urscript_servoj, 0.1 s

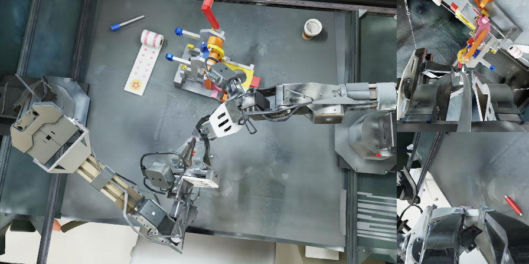R joints 2 -1 15 16 30 46, -61 31 216, -18 70 -69, 53 -52 -66, 17. L joints -35 35 -14 70 111 -154, -79 26 208, 98 -15 -16, 3 80 -60, 23. Camera -196 22 919, 19 1 -98, 9 -100 1
servoj([0.0357, -0.0104, 0.2651, 0.2780, 0.5181, 0.7998]) # right
rq_move(180) # right
servoj([-0.6113, 0.6163, -0.2486, 1.2261, 1.9318, -2.6927]) # left
rq_move(156) # left

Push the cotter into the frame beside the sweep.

servoj([0.0334, -0.0128, 0.2660, 0.2791, 0.5172, 0.7959]) # right
rq_move(255) # right
servoj([-0.6213, 0.6251, -0.2662, 1.2255, 1.9411, -2.6857]) # left
rq_move(149) # left
